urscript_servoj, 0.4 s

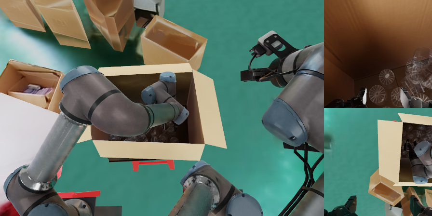R joints 46 -128 111 -94 -71 -41, 367 -350 775, 47 0 -89, -1 100 0, 87. L joints 43 -34 88 -119 -115 -24, 414 -108 194, -55 -2 -84, 24 95 -18, 59. Camera 38 -48 1312, 41 -2 -91, -5 -100 0
servoj([0.7998, -2.2261, 1.9433, -1.6367, -1.2416, -0.7130]) # right
rq_move(0) # right
servoj([0.7581, -0.6010, 1.5281, -2.0844, -2.0011, -0.4141]) # left
rq_move(83) # left

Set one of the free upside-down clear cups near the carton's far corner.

servoj([0.6538, -0.4376, 1.4628, -2.2116, -1.8930, -0.4726]) # left
rq_move(82) # left
